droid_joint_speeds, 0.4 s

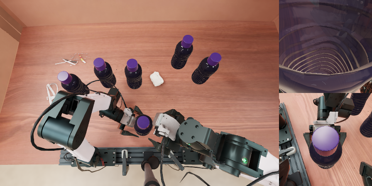R joints 65 43 45 -44 0 0, 110 -25 239, 33 68 -66, 90 -44 0, 91. L joints -19 106 37 -41 71 109, 133 35 72, -41 -86 -30, -91 42 3, 91. Camera 58 28 787, 31 1 -95, -2 -100 -2

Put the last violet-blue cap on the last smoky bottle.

[-0.01, -0.17, 0.19, -0.35, -0.01, -0.01, 0.00, 0.09, -0.12, -0.05, -0.05, -0.08, -0.03, 0.00]
